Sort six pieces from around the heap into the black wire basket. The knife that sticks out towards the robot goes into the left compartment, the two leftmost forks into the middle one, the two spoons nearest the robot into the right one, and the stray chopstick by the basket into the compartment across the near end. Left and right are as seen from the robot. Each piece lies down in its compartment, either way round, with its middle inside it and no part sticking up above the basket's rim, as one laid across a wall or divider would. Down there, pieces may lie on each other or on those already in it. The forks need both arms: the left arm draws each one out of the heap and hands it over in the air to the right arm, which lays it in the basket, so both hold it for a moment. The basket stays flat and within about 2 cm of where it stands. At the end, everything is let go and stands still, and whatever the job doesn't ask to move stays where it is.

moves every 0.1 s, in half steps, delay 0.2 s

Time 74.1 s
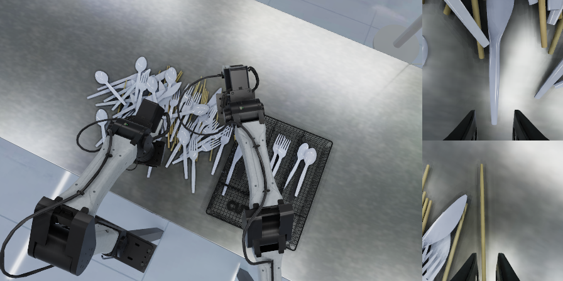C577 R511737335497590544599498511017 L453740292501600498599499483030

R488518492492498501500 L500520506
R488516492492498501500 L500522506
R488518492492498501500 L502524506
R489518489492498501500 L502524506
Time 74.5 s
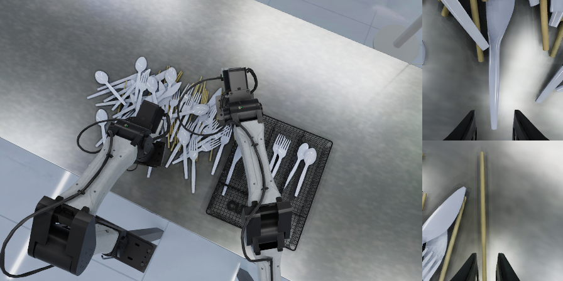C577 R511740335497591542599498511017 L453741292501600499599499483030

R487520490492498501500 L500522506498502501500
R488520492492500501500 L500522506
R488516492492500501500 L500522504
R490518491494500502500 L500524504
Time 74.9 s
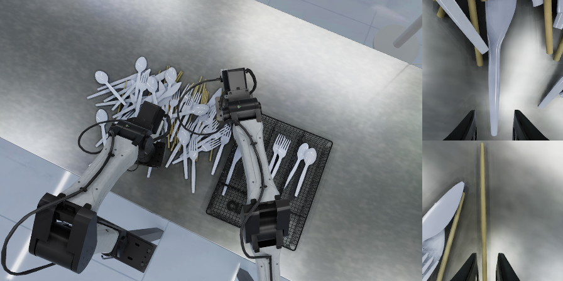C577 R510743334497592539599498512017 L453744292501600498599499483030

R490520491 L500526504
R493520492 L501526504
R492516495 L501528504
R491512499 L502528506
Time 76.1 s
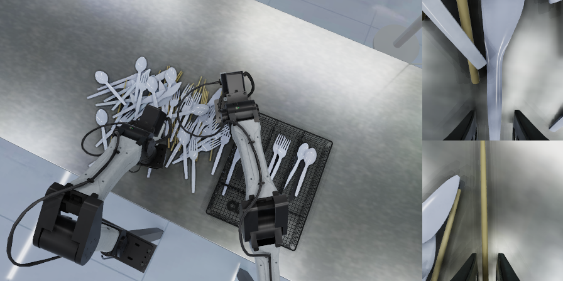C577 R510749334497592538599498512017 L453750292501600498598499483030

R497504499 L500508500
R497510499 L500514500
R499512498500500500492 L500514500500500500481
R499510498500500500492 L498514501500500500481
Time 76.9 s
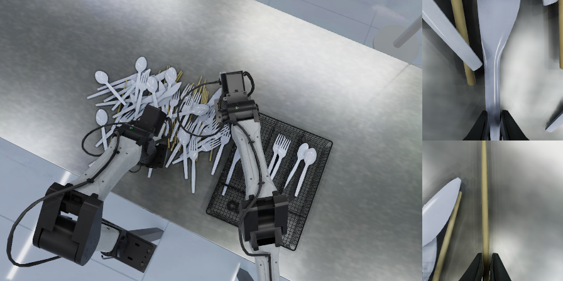C577 R510749335497592539599498512009 L454750292502600498598498482011

R500510494498500501492 L495514498499500503489
R500510494498500501492 L495514498499500503489
R500510494 L495514498499500503492
R502510493 L497514497499500503492
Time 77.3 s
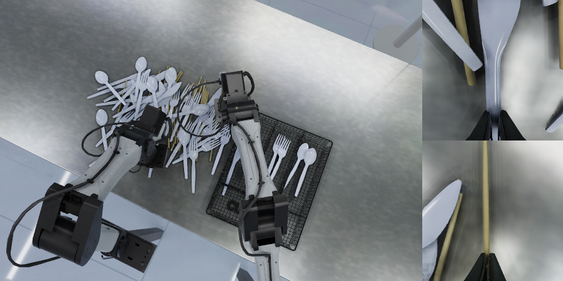C577 R510749335497592539599499512004 L454750292502600498598498482009

R502510493 L497514497499500503492
R509502501 L496510484
R516494509500500500498 L493508471
R520482524509502501498 L492504452
R520474535516504502498 L493500432
R523466547525508503498 L492476436495500504492
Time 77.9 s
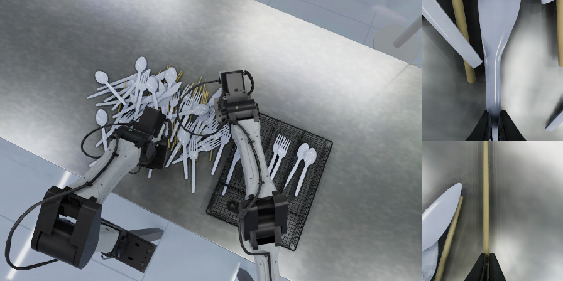C577 R510748336497591540599499512004 L454750290503600500598497482009

R521454560534510504498 L493452445495498504492
R511426556537510503498 L503424469496496501492
R503402546537508503498 L511406485
R486374514529500504498 L528404500
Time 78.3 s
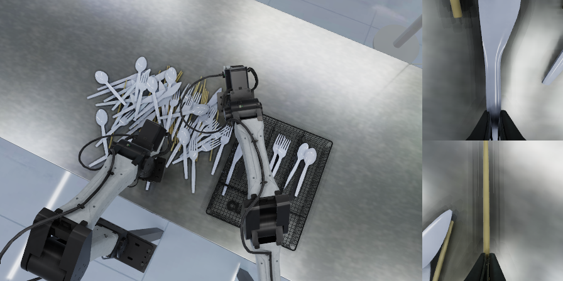C577 R512746342497588548600499509004 L453745281502600499598498480009

R473352485521492505498 L534414500
R461352438505478502498 L529438491495496504492
R448368398491466499498 L517456489493494505492
R461412354484450498498 L507476491493494505492
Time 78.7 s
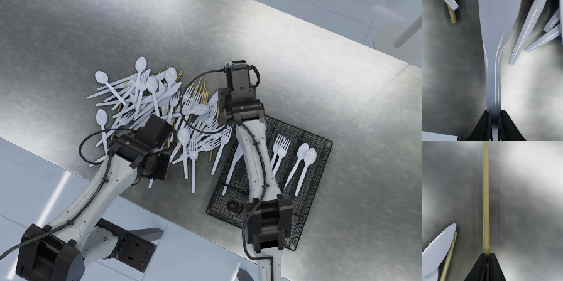C577 R510731340496584554599498511004 L460730283503600501598497479009

R483452329481440496498 L500488496493494505492
R513478317484434498498 L499492498497496503492
R525474332496430500498 L501492502
R535472342503428501498 L501490504
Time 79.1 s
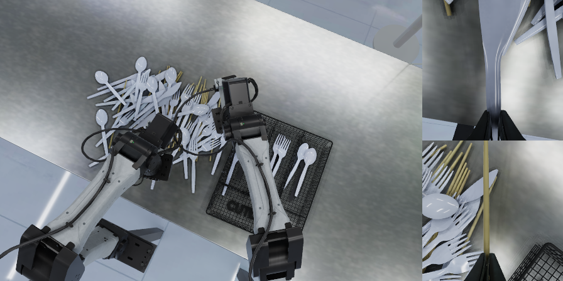C577 R507727315486591539594500533004 L460729281501600498598498481009

R537472346507426502498 L502490506
R532474344510424503498 L502490506
R529482336507422502498 L504490505
R527488333504422500498 L504492505
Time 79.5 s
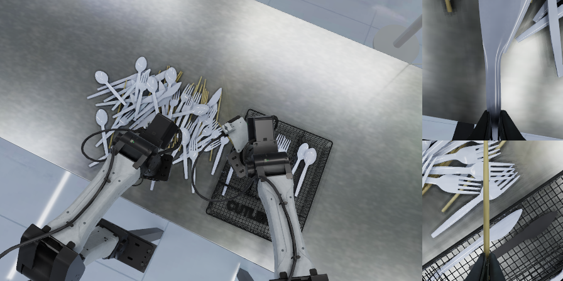C577 R516726288476593529580502560004 L460729281501600497598498481009

R528496328502422499498 L504492505
R519514351500432500498 L502492506
R514532370498442501498 L503490507
R502538416500458504498 L503492507
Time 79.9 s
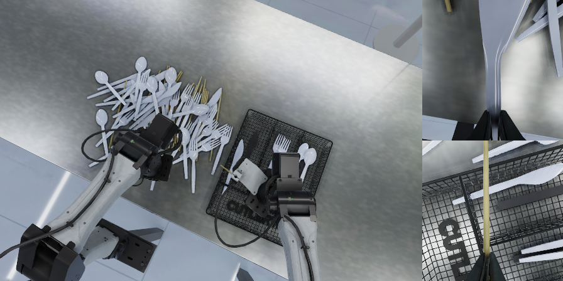C577 R523726264470593520556500583004 L460729281501600497598498481009

R495538448500472506498 L503490507
R490518474503482507498 L503490507
R490504487505488507498 L503490507
R490496491505492507498 L503492507
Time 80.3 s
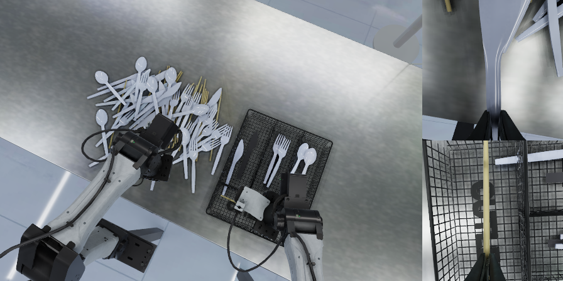C577 R524732254468594513542502590004 L460729281501600497598498481009

R491496488503496507498 L503492507
R490498487500496506498 L502494506
R490498485500498506498 L501494504
R492498484500498506498 L501494504
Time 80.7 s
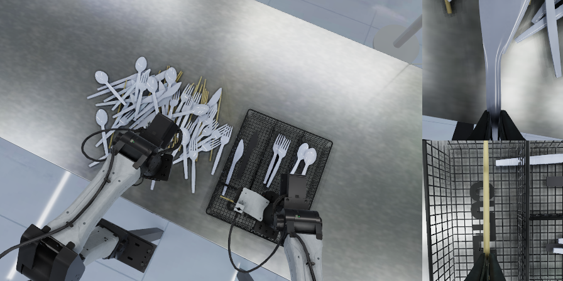C577 R524732255468593515541500591004 L460729281501600498598498481009

R492498484500498506498 L501496504
R492498484500498506498 L501498502
R492496484500498506498
R492496484498498507498
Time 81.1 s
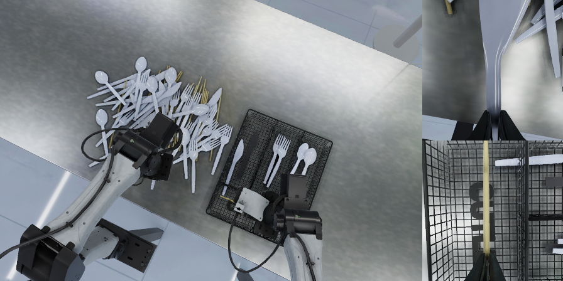C577 R524732255468593515541500591004 L460728281501600498598498482009

R492496484498498507498
R492496484498498507498
R492496484498498507498 L501498504
R492496484498498507498 L500498504
R492498484500498506498
R494498485
R496496489
R498496494
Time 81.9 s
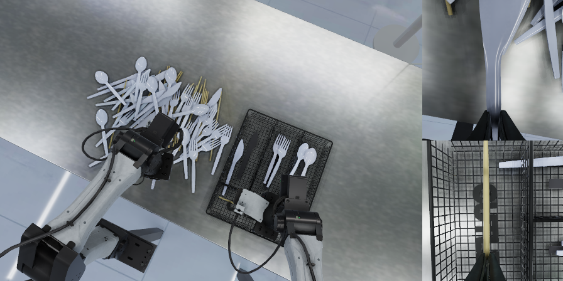C577 R524732254465593515540501592004 L460728282501600498598499482009

R498498494
R499498496
R499498496
R499498496
R499498496
R499498496
R499512496
R499524496
R499542498 L517494500
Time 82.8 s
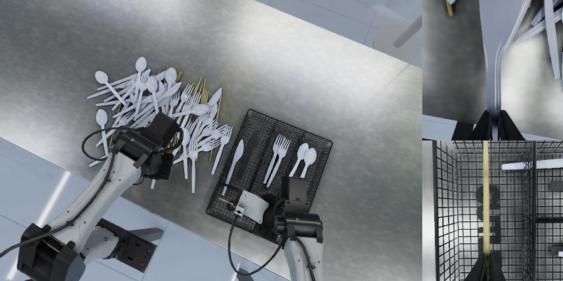C577 R523732254465592515540501592004 L460728282501600498598499482009

R500554506 L532490500500504500492
R501556513 L568482504500506500492
R501554514 L592480505499508498492
R500544517 L625480507497508499492
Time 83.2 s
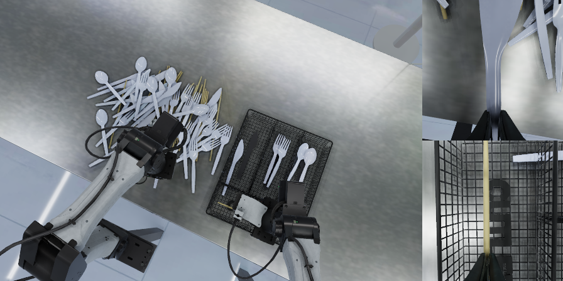C577 R523739251464593513540502592004 L465727282501600498598499479009

R500536517 L643484509497508499492
R502524516 L658492509498508501492
R501518513 L661500510498508501492
R500512511500500500514 L658506509496508501492
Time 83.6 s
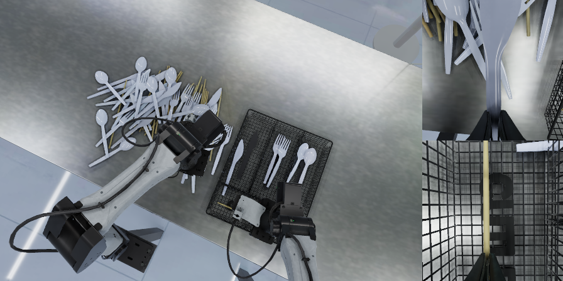C577 R523744252464592514540501592004 L489723285501600499595498469009

R500512506500500500511 L654510511496508501492
R500496504498500501508 L616536506494506502492
R500480504 L581560499495504504492
R500450504 L531582490494500507492
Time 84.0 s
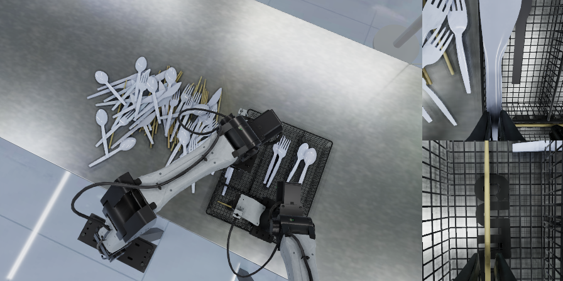C577 R523744252464592514540501592014 L518726289502600500592498461009

R501418508 L515588494
R522390500504506499504 L508582499
R542380481499512498500 L507580502
R583408448495524498512 L512568504
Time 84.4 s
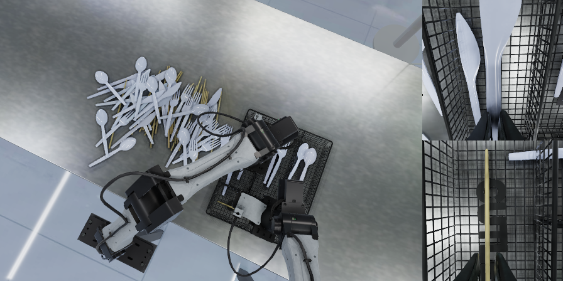C577 R524735254464592516540499592015 L520737287499600497592500460009

R608438426490532497510 L510558503
R624464411487536499514 L510540503
R625472413489534498509 L506528500
R623470418490532497514 L504520499499498498514
